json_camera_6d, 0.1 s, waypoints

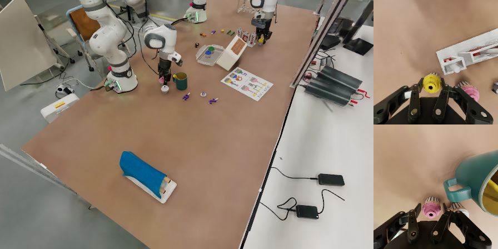R -160 -292 1252, -19 68 70, 52 68 -52, 66. L 598 -665 1488, 8 65 75, -51 -62 59, 52. Camera 858, -3 -59 -81
{"right": {"position": [-0.160, -0.292, 1.252], "rotation": [0.833, -0.265, 0.486, 0.519, 0.680, -0.518], "gripper": 0.066}, "left": {"position": [0.598, -0.665, 1.488], "rotation": [-0.854, 0.434, -0.288, -0.515, -0.622, 0.590], "gripper": 0.052}}

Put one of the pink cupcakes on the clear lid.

{"right": {"position": [-0.162, -0.290, 1.251], "rotation": [0.826, -0.274, 0.492, 0.529, 0.675, -0.514], "gripper": 0.065}, "left": {"position": [0.598, -0.665, 1.488], "rotation": [-0.854, 0.433, -0.287, -0.515, -0.627, 0.585], "gripper": 0.052}}
